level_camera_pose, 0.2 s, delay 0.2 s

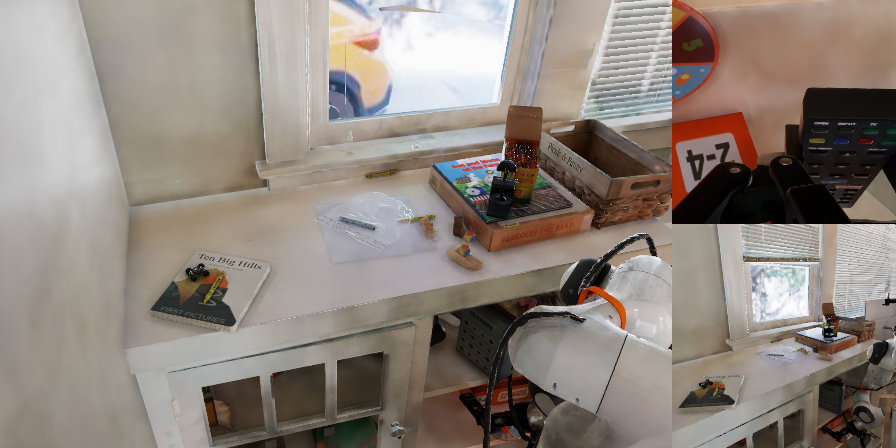R 409 1302 939, -54 71 45, -83 -37 -43, 45. Camera 714, 0 57 82, 100 0 0
R602826485446571545417463457045

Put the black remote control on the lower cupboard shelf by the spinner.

R601828483447574542417465458004
